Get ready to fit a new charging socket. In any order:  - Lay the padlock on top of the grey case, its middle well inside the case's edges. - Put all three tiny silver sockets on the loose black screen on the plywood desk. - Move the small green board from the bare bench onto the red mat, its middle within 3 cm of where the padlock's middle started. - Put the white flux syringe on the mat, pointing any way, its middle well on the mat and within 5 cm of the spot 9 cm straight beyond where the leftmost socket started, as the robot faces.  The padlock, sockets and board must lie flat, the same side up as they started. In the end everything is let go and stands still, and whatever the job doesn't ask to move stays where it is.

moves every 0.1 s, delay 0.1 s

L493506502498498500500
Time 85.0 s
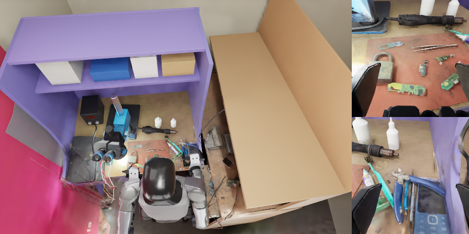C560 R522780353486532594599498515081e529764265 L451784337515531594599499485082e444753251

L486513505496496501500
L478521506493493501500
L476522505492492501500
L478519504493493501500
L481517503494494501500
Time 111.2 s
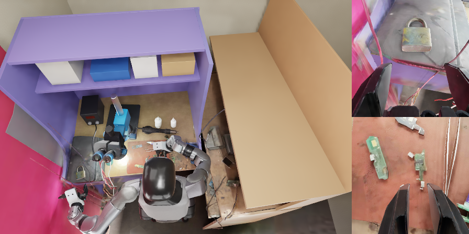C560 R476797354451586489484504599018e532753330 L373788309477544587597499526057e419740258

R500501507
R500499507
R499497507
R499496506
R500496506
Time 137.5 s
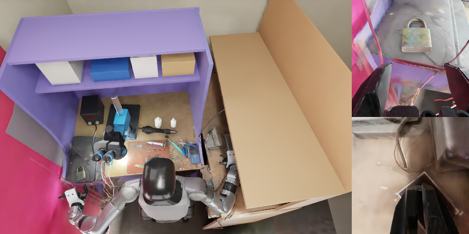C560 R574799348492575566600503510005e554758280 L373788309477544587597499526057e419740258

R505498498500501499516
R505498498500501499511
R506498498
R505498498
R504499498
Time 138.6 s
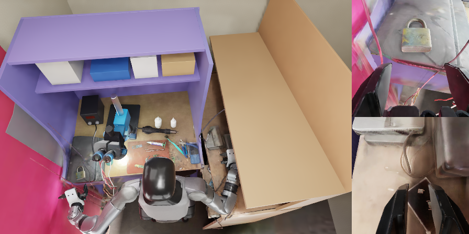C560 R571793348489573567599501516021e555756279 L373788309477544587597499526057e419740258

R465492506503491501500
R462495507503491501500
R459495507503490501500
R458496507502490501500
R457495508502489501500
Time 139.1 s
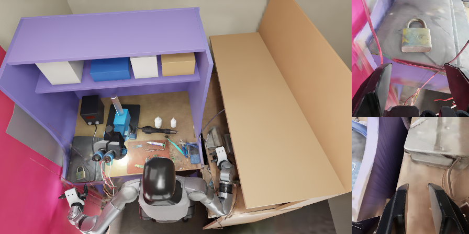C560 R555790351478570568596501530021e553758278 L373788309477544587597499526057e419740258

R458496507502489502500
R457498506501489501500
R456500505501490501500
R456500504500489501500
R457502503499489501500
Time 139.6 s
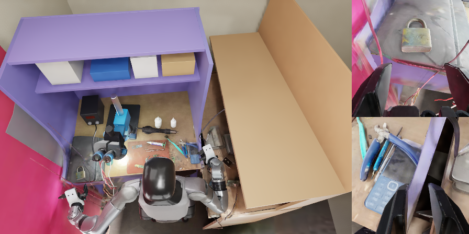C560 R537788354466567566590501544021e551761281 L373788309477544587597499526057e419740258

R457502503499489500500
R457503502499489500500
R457504501499489499500
R456505500498489499500
R456505499498489499500
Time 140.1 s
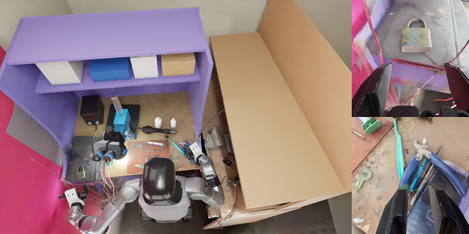C560 R518788356456567560581501558021e548764289 L373788309477544587597499526057e419740258

R457506496498489499500
R457506494497488498500
R457506493497488498500
R457506493497488498500
R457507492497489498500
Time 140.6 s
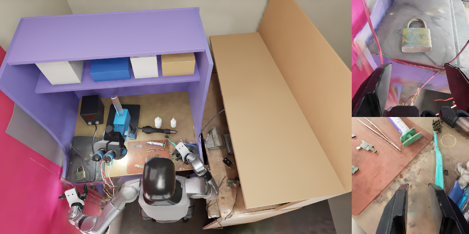C560 R500789355447569550570502571021e543767298 L373788309477544587597499526057e419740258

R458508492497489497500
R458508492497488497500
R458508492497488496500
R460508493498489496500
R475506494498493497500
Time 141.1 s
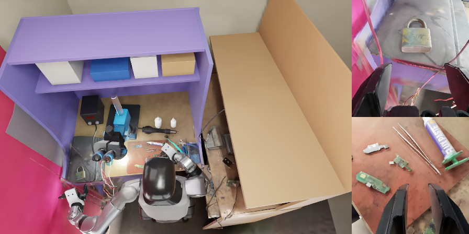C560 R481791352442571539558502582021e534769307 L373788309477544587597499526057e419740258

R480506495499494498500
R479504496499494498500
R476503496500493499500
R479503497500494499500
R486503497500496499500e496497509
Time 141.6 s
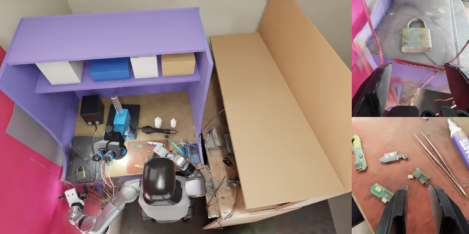C560 R472793350441574533551502586021e528769311 L373788309477544587597499526057e419740258

R488503499501496499500e499497508
R489504496499495500500
R489505496500495500500
R490505497500495500500
R492503498500496500500
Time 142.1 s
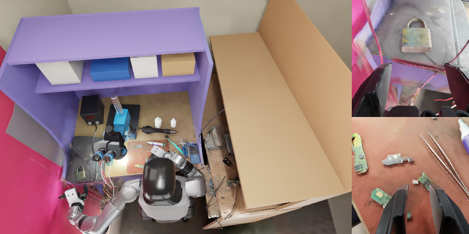C560 R470796350442575531548501588021e527768313 L373788309477544587597499526057e419740258

R494504499
R495505499
R495503499
R496501498
R496500498
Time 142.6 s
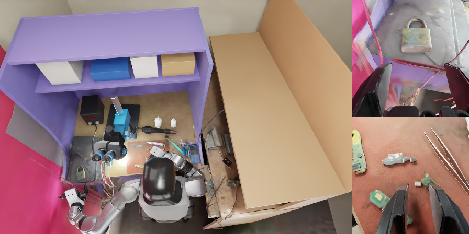C560 R469798350441575530546501589021e527768313 L373788309477544587597499526057e419740258

R496499498
R497499498
R497499499
R496499499
R496498499
R496498499
R496498499
R496498499
R496498499
R496498499
R496498499
R497499499
R498499499
R498499500
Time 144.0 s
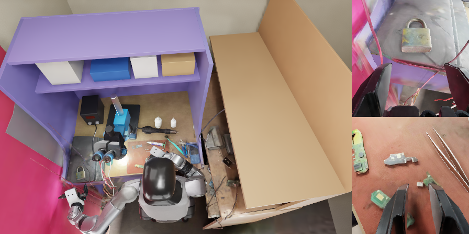C560 R468798350441575529546501589021e527768313 L373788309477544587597499526057e419740258

R498499500
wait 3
R498502499
R498504498
R498506499
R499507499
R500506499
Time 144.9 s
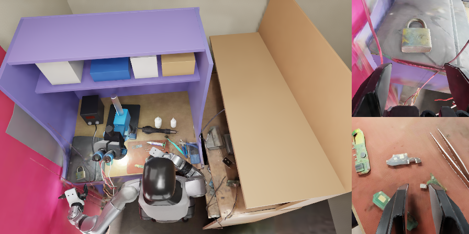C560 R467799349440575529545501589021e527768312 L373788309477544587597499526057e419740258

R500504499
R501502499500501500490
R500502498500501500490
R500502497500500500494
R500502497
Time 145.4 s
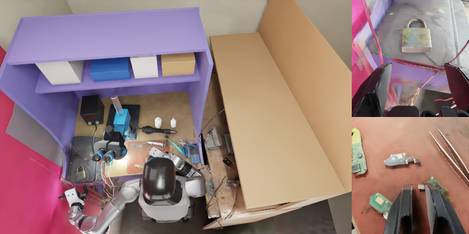C560 R467800349440574530546500589012e527768312 L373788309477544587597499526057e419740258

R500503497
R501504498
R501504498
R502504498
R502503498498501499494
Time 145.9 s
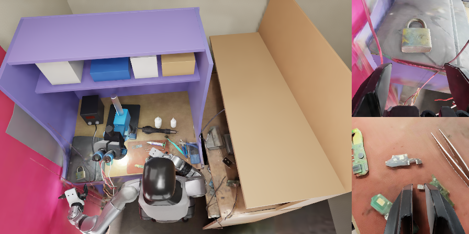C560 R467800349440574530545500589012e527768312 L373788309477544587597499526057e419740258

R502503498498500499494
R503504498
R503503498
R503503499
R503503499
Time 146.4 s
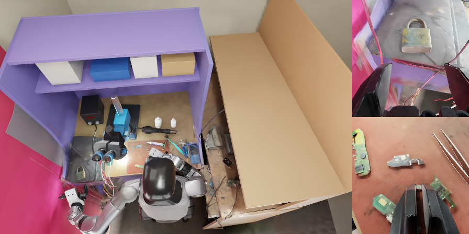C560 R466800349439574529545501589006e527768312 L373788309477544587597499526057e419740258

R503499499499501499505
R503495499
R503489499
R500483499
R499488499
R500494499
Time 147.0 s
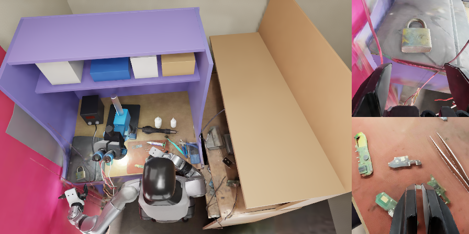C560 R467797349441575530545501589006e526768313 L373788309477544587597499526057e419740258

hold
hold
hold
hold
hold
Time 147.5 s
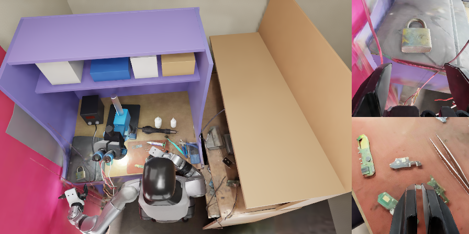C560 R467796349441575529546501589006e526768313 L373788309477544587597499526057e419740258

hold
hold
R512498501501504501500
R525496502501507501500
R535494502501510502500
R538492503502511503500
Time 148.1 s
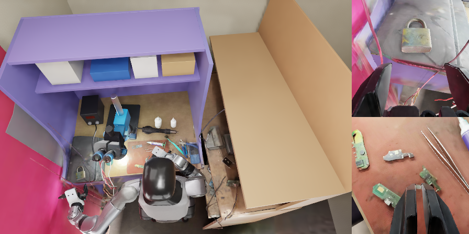C560 R473795349442574533550501586006e529769310 L373788309477544587597499526057e419740258

R534493502502511503500
R534491503502511503500
R536491503502511503500
R540492503502512503500
R540491504503512503500
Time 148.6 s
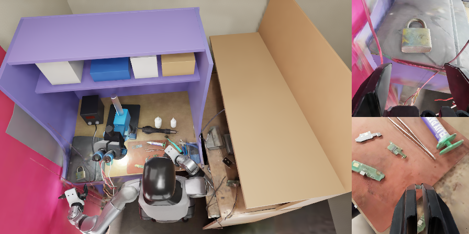C560 R490793351447572545565501576006e539768301 L373788309477544587597499526057e419740258

R540491504503512503500
R541491504503512503500
R541492503502512502500e519489478
R542493502502513501500e518488479
R542494501501512501500
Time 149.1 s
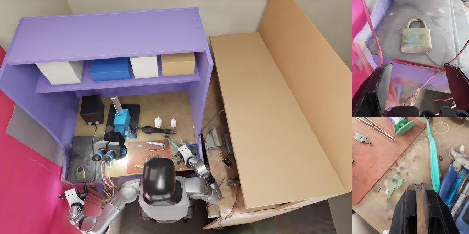C560 R508790352454569556578501563006e547765291 L373788309477544587597499526057e419740258

R542495499500512500500
R544497499499512499500
R545499497498513499500
R546500495498513499500
R546500495498513499500
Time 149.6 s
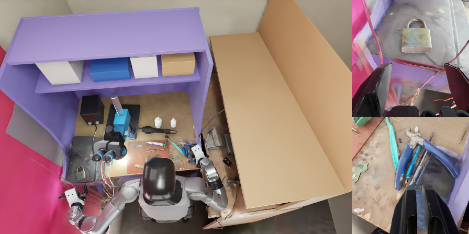C560 R526788352465570563588501548006e552761284 L373788309477544587597499526057e419740258

R546500494497512498500
R546501493498512499500
R547502490499513499500
R547503489499513499500
R547503489500513498500
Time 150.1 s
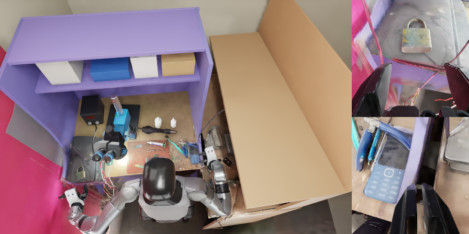C560 R544789349476571566595503531006e553757277 L373788309477544587597499526057e419740258

R547504487501513498500
R547505486501513498500
R547505485501513498500
R547505484500513498500
R544504485500512498500
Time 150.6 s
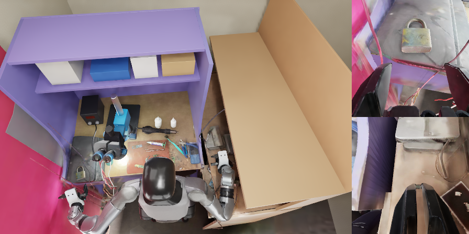C560 R561790345488570570599503514006e553755272 L373788309477544587597499526057e419740258

R533503488500508499500
R527506489500507499500
R525508489499507498500
R525509488499507498500
R522507489499506498500
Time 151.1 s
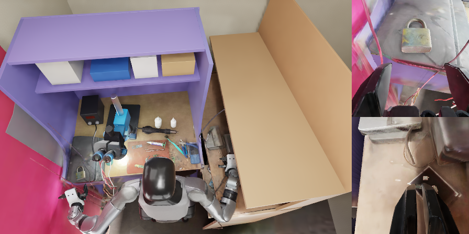C560 R572793342496569572600503503006e553755271 L373788309477544587597499526057e419740258

R518505491499505498500
R513506492499504498500
R510507493499504498500
R508508495499504498500
R507509495498503498500
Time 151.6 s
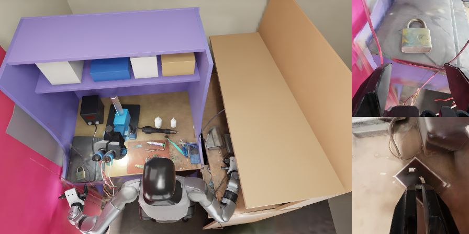C560 R576796340500569573600503498006e552755271 L373788309477544587597499526057e419740258

R507509494498503498500
R507507494498502498500
R506504495
R506502495
R505501494
